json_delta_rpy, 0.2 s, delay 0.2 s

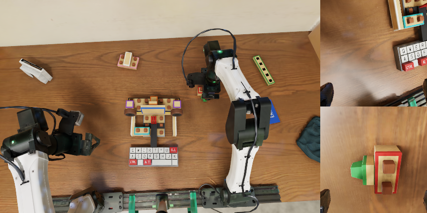R 436 -215 76, 3 -1 -100, 100 -8 3, 92. L 207 250 201, 27 -35 -90, -22 -93 30, 92. Camera 48 -5 911, 35 0 -94, -4 -100 -1

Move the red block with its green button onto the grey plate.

{"right": {"position": {"x": -1.3, "y": -0.5, "z": -9.6}, "grip": 0.99}}
